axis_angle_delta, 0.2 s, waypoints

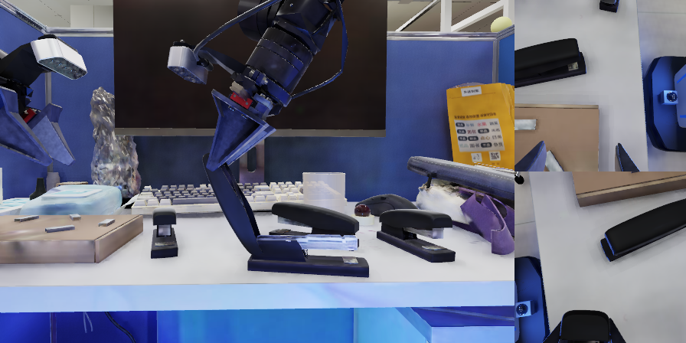R 340 38 114, 6 53 -84, 99 -14 -1, 27. L 348 226 118, 1 -70 -71, -100 -4 2, 45. Camera -32 -5 117, 100 1 -4, 1 -100 0

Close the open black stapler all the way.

right position: -0.1 -1.9 0.9; rotation: 0.99 -0.16 0.04 14.4; gripper: 0.0
left position: 0.0 0.0 0.0; rotation: 0.03 -0.21 -0.98 0.1; gripper: 4.6
